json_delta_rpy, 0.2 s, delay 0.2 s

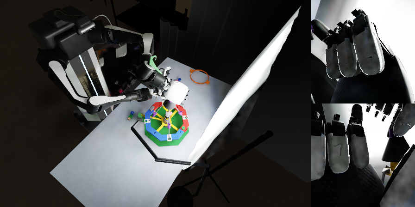R 461 133 363, 59 -52 62, -58 -81 -13, 90, tips 35 125 70, 36 9 77, 23 74 8, 39 72 -5, 53 72 -17. L 537 116 326, -6 -13 -99, 92 37 -10, 23, tips 31 -97 71, 31 -47 73, 20 -74 9, 32 -73 -5, 47 -73 -20. Camera 792 -290 1024, -36 40 -84, 74 67 0

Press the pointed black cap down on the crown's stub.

{"right": {"grip": 1.00}, "left": {"position": {"x": -0.9, "y": 0.2, "z": -1.3}, "rotation": {"roll": -0.1, "pitch": -1.1, "yaw": 0.0}, "grip": 0.00}}
